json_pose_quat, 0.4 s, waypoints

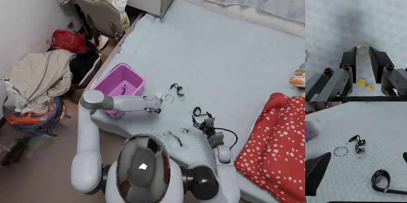R 408 -334 222, 91 27 -31, 28 -96 0, 98. L 484 -61 68, 21 -13 -97, -51 -86 0, 21. Camera -29 -13 1337, 42 -2 -91, 1 -100 2
{"right": {"position": [0.408, -0.334, 0.222], "rotation": [0.083, -0.802, -0.113, -0.581], "gripper": 0.098}, "left": {"position": [0.484, -0.061, 0.068], "rotation": [0.034, 0.957, -0.263, 0.120], "gripper": 0.021}}

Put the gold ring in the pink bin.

{"left": {"position": [0.521, 0.033, 0.192], "rotation": [0.041, 0.946, -0.298, 0.119], "gripper": 0.000}}
